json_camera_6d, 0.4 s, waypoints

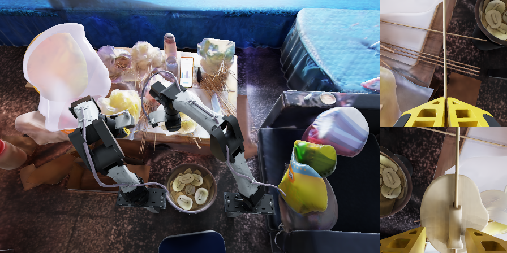R -83 -10 911, -9 43 90, -21 -89 40, 34. L -283 27 906, 49 32 81, 22 86 -47, 1. Camera 1363, 0 -48 -88
{"right": {"position": [-0.083, -0.010, 0.911], "rotation": [-0.973, 0.153, -0.175, -0.212, -0.891, 0.401], "gripper": 0.034}, "left": {"position": [-0.283, 0.027, 0.906], "rotation": [0.844, -0.409, -0.348, 0.223, 0.856, -0.467], "gripper": 0.001}}

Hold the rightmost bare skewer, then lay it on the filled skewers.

{"right": {"position": [-0.082, -0.028, 0.889], "rotation": [-0.970, 0.146, -0.193, -0.210, -0.907, 0.365], "gripper": 0.034}, "left": {"position": [-0.283, 0.026, 0.906], "rotation": [0.842, -0.411, -0.351, 0.224, 0.856, -0.466], "gripper": 0.000}}
